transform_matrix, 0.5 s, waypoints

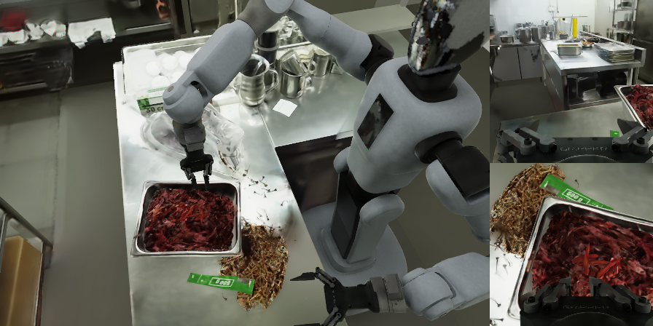R 567 -40 224, 0 26 -97, 100 1 1, 24. L 424 339 250, 93 -25 -28, -27 -96 -1, 102. Camera 590 505 1091, -16 -56 -81, -96 26 1
right matrix: -0.010 1.000 0.004 0.567 0.965 0.009 0.261 -0.040 0.261 0.007 -0.965 0.224; gripper: 0.024
left matrix: 0.269 -0.266 0.926 0.424 -0.086 -0.964 -0.251 0.339 0.959 -0.012 -0.282 0.250; gripper: 0.102

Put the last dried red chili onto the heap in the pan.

right matrix: -0.008 1.000 0.000 0.560 0.966 0.008 0.260 -0.046 0.260 0.002 -0.966 0.232
